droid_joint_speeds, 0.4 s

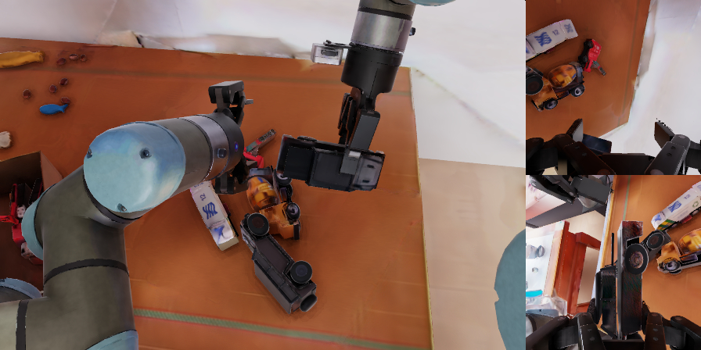R joints 100 -76 81 -60 -72 96, 379 -97 271, -61 21 -77, 79 6 -61, 50. L joints 17 -109 125 -138 -56 31, 399 49 317, 67 -25 -70, 73 3 68, 88. Camera -7 -16 856, 52 7 -85, 4 -100 -5

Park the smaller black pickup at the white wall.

[0.00, 0.00, 0.00, 0.00, 0.00, 0.00, 0.89, -0.37, 0.12, 0.09, -0.25, 0.18, 0.32, 0.00]
